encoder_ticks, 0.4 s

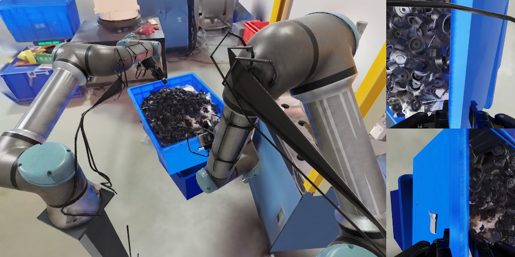R joints -34 -133 -127 33 85 96, 475 83 569, 46 53 -71, 48 53 70, 30. L joints 102 -18 31 -90 -130 49, 824 471 575, -5 -67 -74, 52 62 -59, 29. Camera -193 -134 1236, 69 29 -66, 38 -92 0
1658,539,606,2428,3014,3137,30,3204,1847,2404,1024,565,2606,29

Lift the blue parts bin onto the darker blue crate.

1641,534,610,2453,3027,3126,0,3194,1856,2384,1025,555,2596,0
